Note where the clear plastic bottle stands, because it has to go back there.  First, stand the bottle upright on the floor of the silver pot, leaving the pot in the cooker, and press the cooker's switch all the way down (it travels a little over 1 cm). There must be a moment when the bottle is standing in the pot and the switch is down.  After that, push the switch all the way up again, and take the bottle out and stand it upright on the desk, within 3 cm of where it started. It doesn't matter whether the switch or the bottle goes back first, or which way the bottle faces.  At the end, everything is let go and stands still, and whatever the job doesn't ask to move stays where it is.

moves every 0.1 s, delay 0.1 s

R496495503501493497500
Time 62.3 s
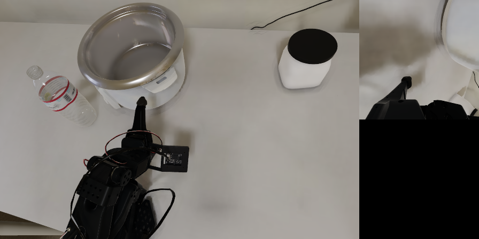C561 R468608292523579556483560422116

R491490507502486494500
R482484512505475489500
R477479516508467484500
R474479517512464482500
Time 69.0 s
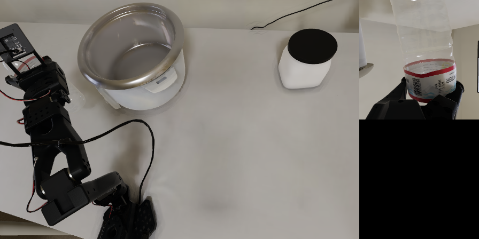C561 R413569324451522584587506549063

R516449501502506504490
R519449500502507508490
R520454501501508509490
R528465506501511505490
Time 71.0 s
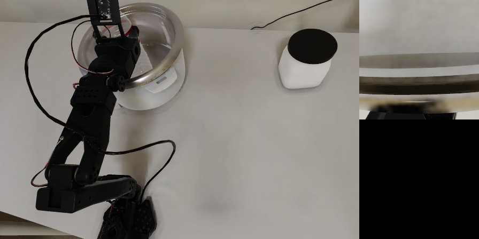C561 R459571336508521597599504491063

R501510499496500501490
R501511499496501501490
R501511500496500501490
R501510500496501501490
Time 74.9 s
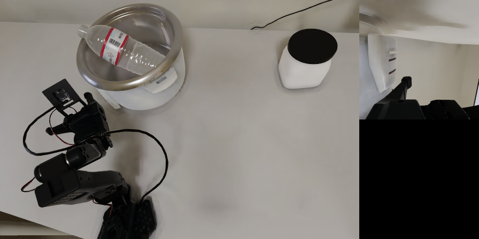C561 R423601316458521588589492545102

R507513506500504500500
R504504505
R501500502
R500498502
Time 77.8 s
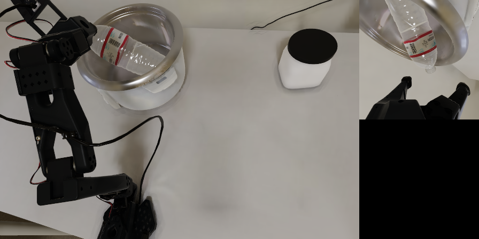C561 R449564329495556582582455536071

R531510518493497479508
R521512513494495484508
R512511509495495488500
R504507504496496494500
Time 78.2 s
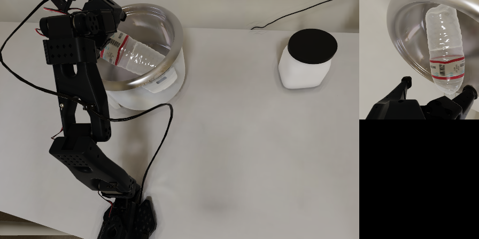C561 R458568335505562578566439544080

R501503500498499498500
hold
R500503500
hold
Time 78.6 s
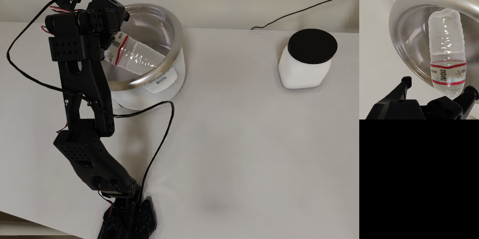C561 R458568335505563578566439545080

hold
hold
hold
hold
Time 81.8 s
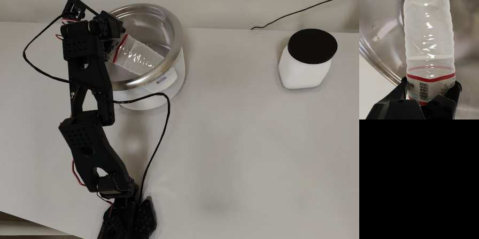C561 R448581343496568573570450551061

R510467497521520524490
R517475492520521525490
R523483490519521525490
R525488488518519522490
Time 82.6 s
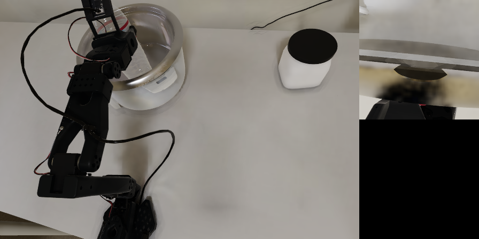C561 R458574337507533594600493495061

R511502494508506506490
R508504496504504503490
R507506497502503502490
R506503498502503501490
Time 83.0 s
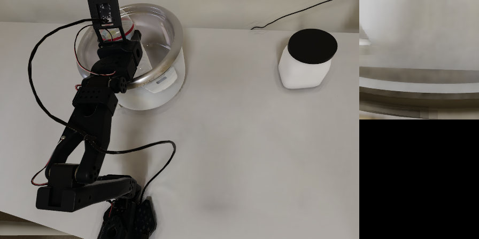C561 R459574336509524597600498491060

R506502498
R506503499
R506503499
R506502498
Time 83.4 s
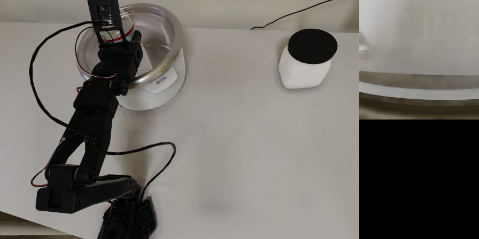C561 R459574336509523597600499491060

R506502498
R505503499
R504502499
R504501499
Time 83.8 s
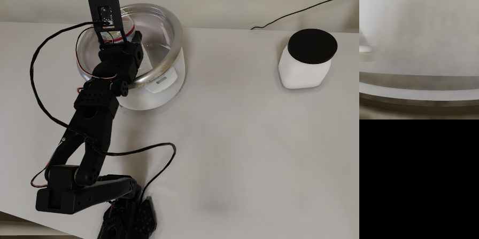C561 R460574336510523597600499490060

R503501500
hold
hold
hold
R500500500499500500521
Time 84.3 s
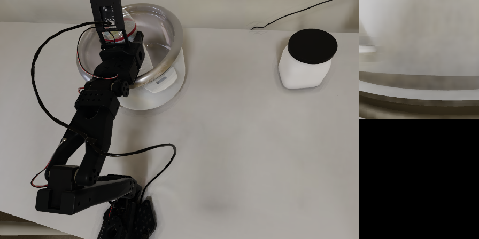C561 R461574336510523597599500489060

R500500500500500500521
R498499500500499500516
R496499501
R497499501
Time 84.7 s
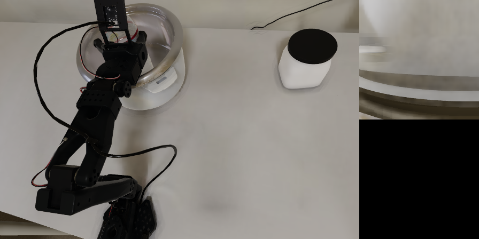C561 R462574336513523596599500487080

R497500500
R497500500
R502497495500501500514
R507494489500503500514
R507490475501504500514
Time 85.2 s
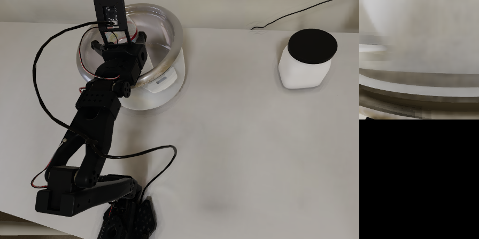C561 R462574335512524596599500487088

R506488463501504500507
R493489459501500500500
R482492458501494499500
R462498471504483498500
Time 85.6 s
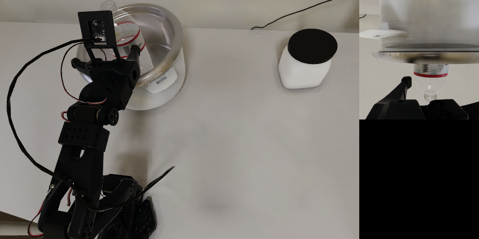C561 R459569317511523597599500488098

R447503483506473498500
R443510488506470497500
R444512491507470496500
R453522498505477496500
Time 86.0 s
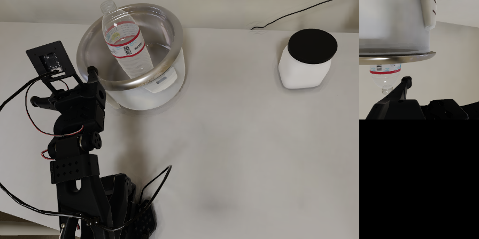C561 R435572311470515594595496530098

R462531504502483497500
R476538508498491497500
R488538509497497498500
R495537509497500499500
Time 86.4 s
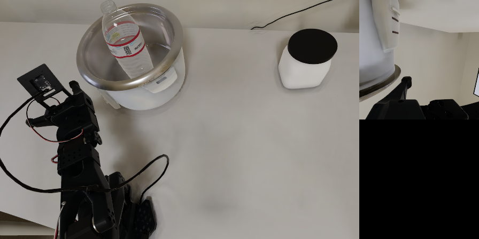C561 R424586314456515589589493545098

R498535509496501499500
R502532508497503499500
R505529509498504499500
R508521508499505500500
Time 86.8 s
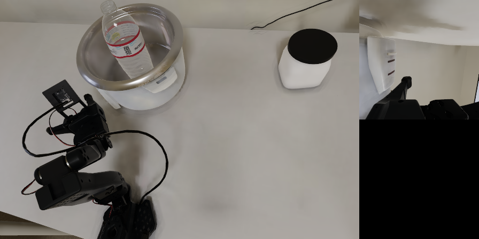C561 R423601316457523588589493545098

R510513507501505501500
R507505505501504500500
R504499503
R502497503
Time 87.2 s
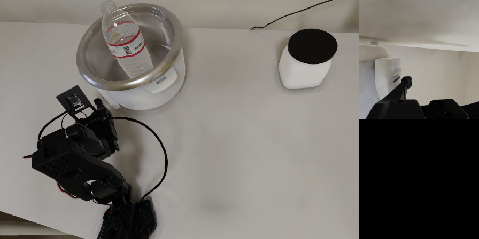C561 R425605317460523589590493542098

R502497503
R503497503
R503498502
R502498502
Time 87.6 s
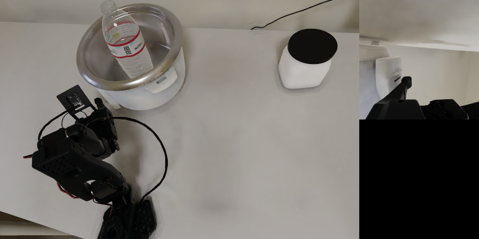C561 R425605318461523589591493542098

R501498501
hold
hold
hold
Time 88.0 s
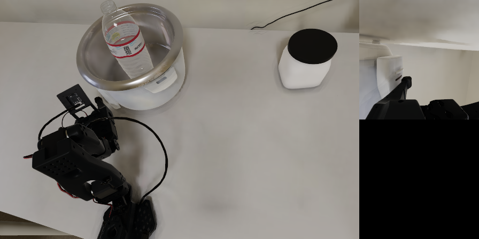C561 R425605318461522589591492541098

R501500506503501499500
R502500512506502498500
R504504510503503499500
R505506506
R504510503
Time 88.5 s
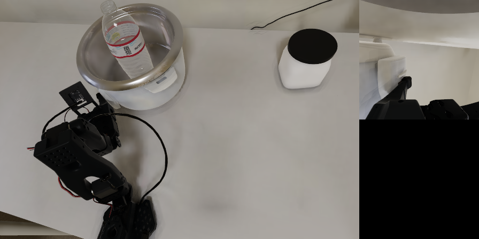C561 R426605322463518591592491539098

R504513502500502499500
R505516502
R505518501
R506521501497502498500
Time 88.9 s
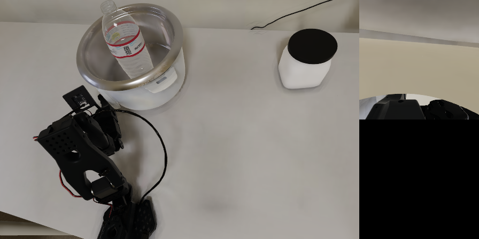C561 R425608322463513592592490539098

R506522500497502498500
R506516499496502498500
R507515498494502497500
R507516498493502497500
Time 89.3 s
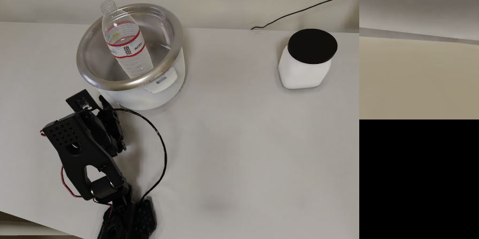C561 R424609323462509592592490539098

R507515498493502497500
R508515498492503497500
R508515498492502497500
R507515498493502497500
R507515498493502497500
R506516495492502497500
R505516491492501497500
R502510491493499498500
R499504489492498498500
R496506488491497498500
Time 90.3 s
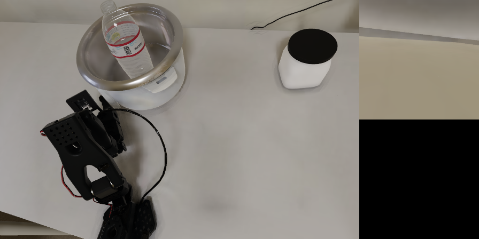C561 R425610322462512592591490539098

R493508491492496499500
R495511495493498500500
R499513497494500501500
R502513499494501501500
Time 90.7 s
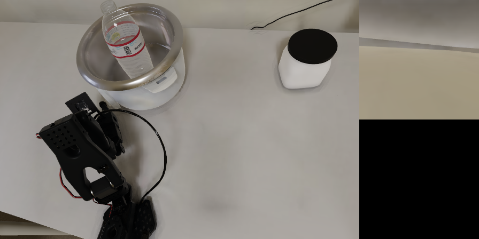C561 R424614319461522589590492542098

R503508502497502501500
R501506501
R501504500
hold
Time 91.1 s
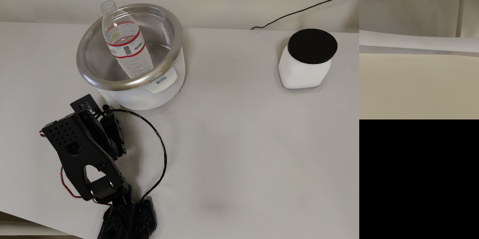C561 R424616320461524589591494541098

hold
R501502499
hold
hold
hold
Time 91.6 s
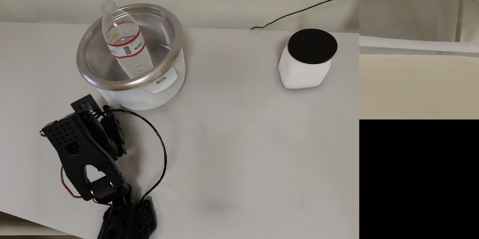C561 R424616319461524589591494541098

hold
R504501503499502500500
R507501506499504500500
R505499506
R502497505501502500500
R500491504
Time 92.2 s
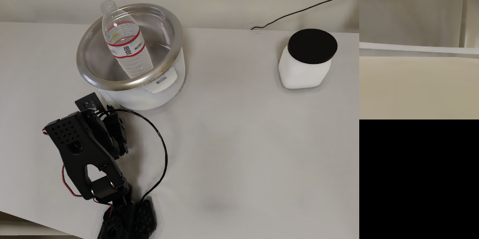C561 R427617321465526590592495538098

R499485504
R499481504
R499479504
R499476504504500501500
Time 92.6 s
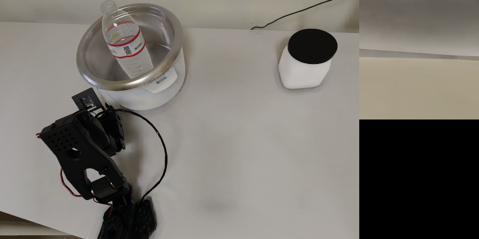C561 R426614321465531588592495538098

R499474505505500502500
R499480505505500502500
R498482506508500503500
R498482507509500503500
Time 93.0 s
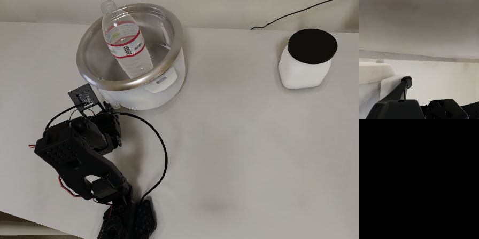C561 R427613320465536587592495539098

R498482507509500503500
R498482507509500503500
R498483507509500503500
R498484506508500503500
R499486506507500502500
R499488505506500502500
R499490504505500502500
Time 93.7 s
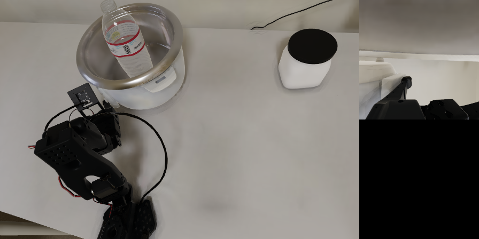C561 R425608321463527589592496540098

R504500503
R506520496491502496500
R506518496492502497500
R505515497493502497500
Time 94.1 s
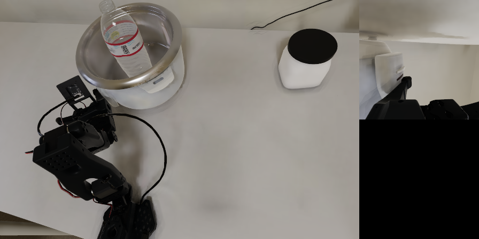C561 R424603323462518591592496539098

R505512497494501498500
R505512497494501498500
R501506495494500498500
R498501493494498498500
R496500488495497498500
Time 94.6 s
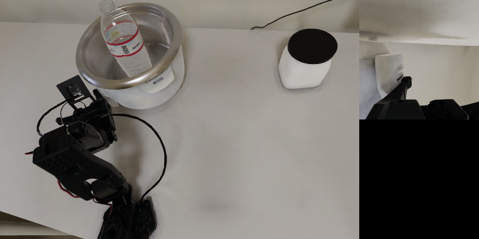C561 R424603323462522590592496539098

R492497485497495499500
R490500483496493498500
R490502481496493498500
R490505485496494498500
